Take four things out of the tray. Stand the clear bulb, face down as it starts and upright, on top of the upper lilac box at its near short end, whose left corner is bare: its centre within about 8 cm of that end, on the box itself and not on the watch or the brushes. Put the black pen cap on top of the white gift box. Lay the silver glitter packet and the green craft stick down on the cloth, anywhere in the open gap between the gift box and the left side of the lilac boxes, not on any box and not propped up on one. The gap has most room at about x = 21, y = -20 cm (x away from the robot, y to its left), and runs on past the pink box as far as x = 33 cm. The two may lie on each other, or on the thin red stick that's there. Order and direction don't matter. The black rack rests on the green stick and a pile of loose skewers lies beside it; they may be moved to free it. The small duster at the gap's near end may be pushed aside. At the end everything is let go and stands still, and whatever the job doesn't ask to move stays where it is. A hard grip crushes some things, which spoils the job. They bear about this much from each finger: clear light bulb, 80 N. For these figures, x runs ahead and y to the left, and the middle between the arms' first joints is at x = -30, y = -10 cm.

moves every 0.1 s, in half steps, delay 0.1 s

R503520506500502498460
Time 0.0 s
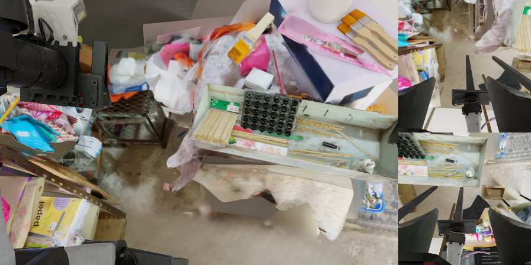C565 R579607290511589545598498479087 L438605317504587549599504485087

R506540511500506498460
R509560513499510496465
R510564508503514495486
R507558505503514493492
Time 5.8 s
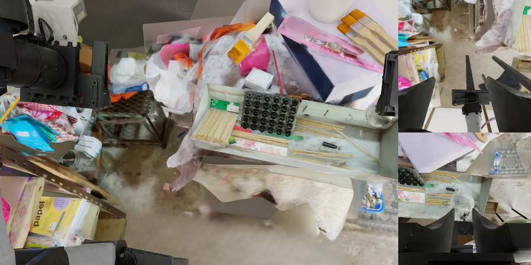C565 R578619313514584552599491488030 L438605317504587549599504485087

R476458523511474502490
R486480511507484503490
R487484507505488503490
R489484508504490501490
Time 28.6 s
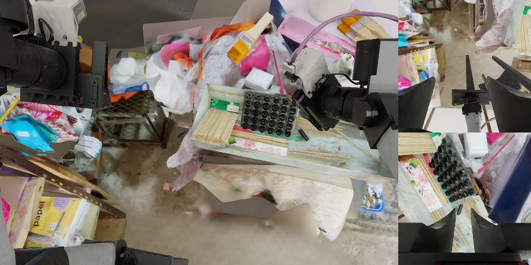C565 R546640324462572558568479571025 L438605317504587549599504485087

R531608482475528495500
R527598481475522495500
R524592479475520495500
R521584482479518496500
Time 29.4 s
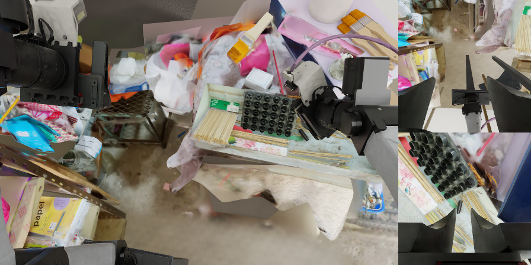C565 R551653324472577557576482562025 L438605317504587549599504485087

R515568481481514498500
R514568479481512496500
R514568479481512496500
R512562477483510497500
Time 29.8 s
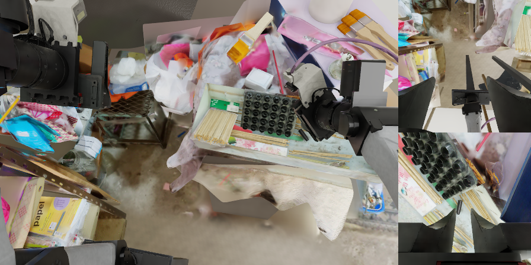C565 R552656324474578556578483560025 L438605317504587549599504485087

R510556478483510497500
R508552478485508499500
R508550480485508499500
R508550478485508499500
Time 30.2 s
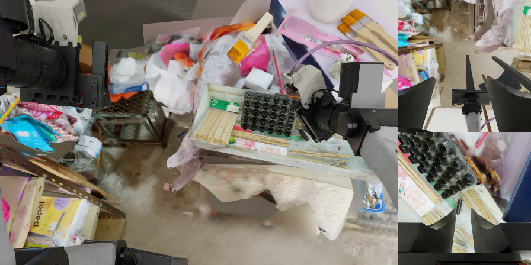C565 R552657324475579556579483559025 L438605317504587549599504485087

R508548478485508497500
R507540482487506498500
R504524491491504498500
R501510496
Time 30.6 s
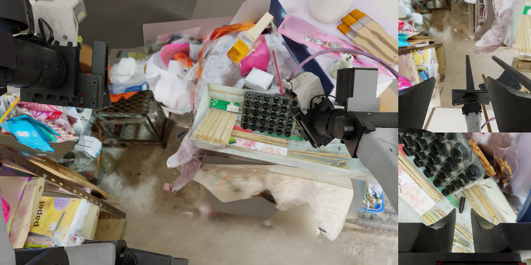C565 R553663321477582552580486558025 L438605317504587549599504485087

hold
hold
hold
hold
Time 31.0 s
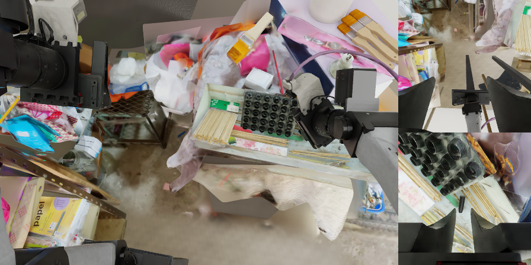C565 R554663321478583552581486557025 L438605317504587549599504485087

R496506501498494500500
R494514503496492501500
R495520497494492501500
R495518493494492501500
R492512491496492501500
R493510493496492501500
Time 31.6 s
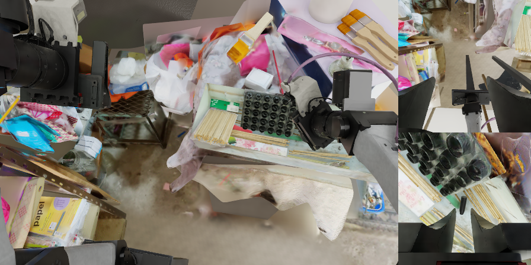C565 R554666320478585549580488558025 L438605317504587549599504485087

R493514493498492500500
R493516495498494502500
R493514497500494502500
R495510505502494502500
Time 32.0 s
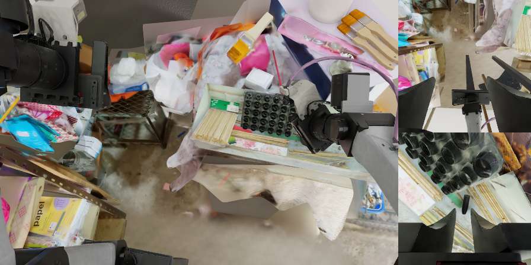C565 R554669319478586547580489559025 L438605317504587549599504485087

R494506509504494501500
R494502509504494501500
R493502507504494501500
R495502505502494502500
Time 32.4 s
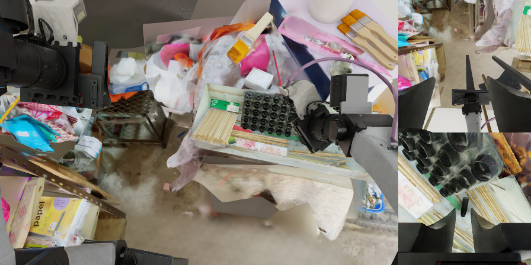C565 R554669320478585548580488559025 L438605317504587549599504485087

R494502503502494502500
R494502501500494502500
R494502501500494502500
R494502503500494502481
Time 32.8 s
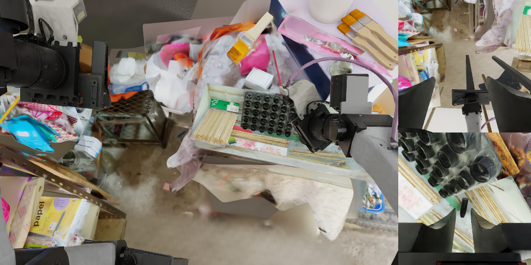C565 R554669320478585548580487559025 L438605317504587549599504485087

R494502501500494502481
R496502503500496500491
hold
hold
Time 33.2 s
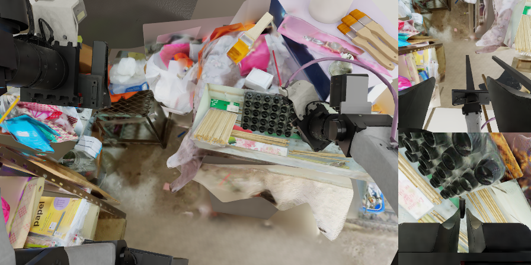C565 R553669320476584548579488561010 L438605317504587549599504485087

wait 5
R498476511508498500500
R497450517515494501500
R492408520521488504500
R488366521527484505500
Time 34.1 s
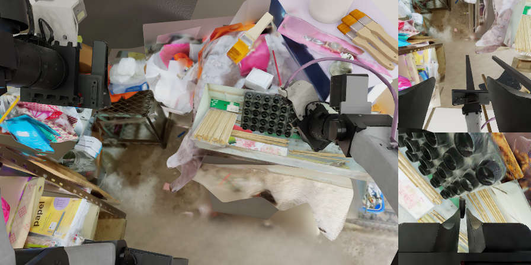C565 R553669320475584547577488562010 L438605317504587549599504485087

R476330525536478507500
R483352526536484505500
R473354519532480506500
R467362506526476507500
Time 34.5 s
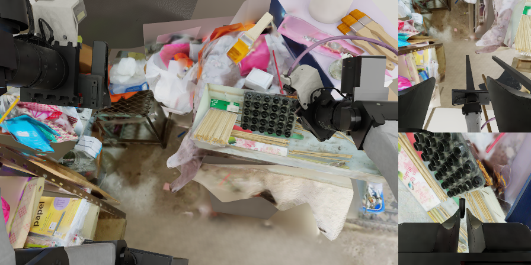C565 R549652322467580551571486569010 L438605317504587549599504485087

R459348508530470508500
R467372510530478506500
R477406507525486503500
R486436501519492502500
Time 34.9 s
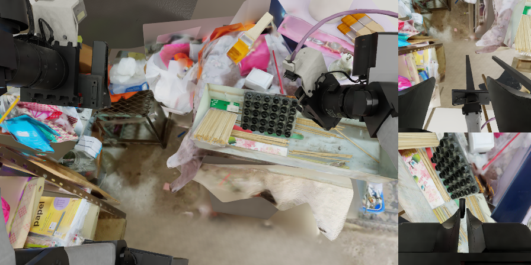C565 R546640324460575552565484574010 L438605317504587549599504485087

R489448496515494501500
R489448498515496501500
R489448498515498501500
R492452500513498502500
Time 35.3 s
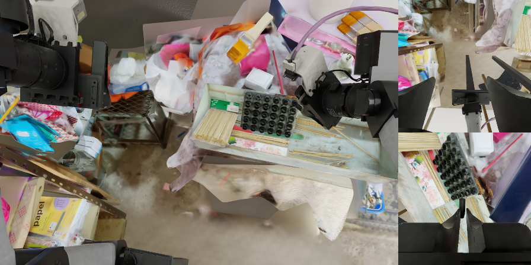C565 R546637324459574553564482575010 L438605317504587549599504485087

R494466499508498500500
R498486500
R500502498
R500506498
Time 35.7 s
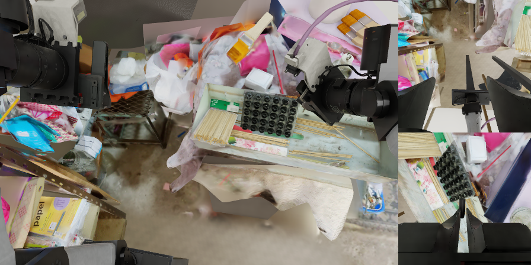C565 R545632324458571556563478575010 L438605317504587549599504485087

R500506500
R500506500
R500506500
R500504500
R502504500
R502504500
R502504500
R502504500
R487508527494512503500
R473510552489522504500
R477510551489522504500
R480514557487532505500
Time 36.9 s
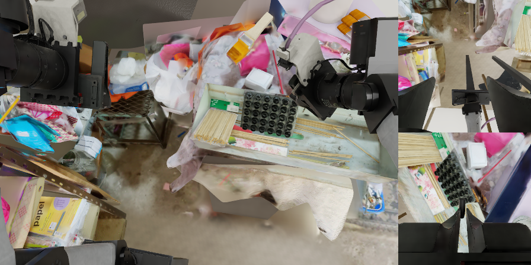C565 R540633328458572555565482573010 L438605317504587549599504485087

R480512567487538505500
R475510570487538505500
R475524572485540505500
R476530574482540503500
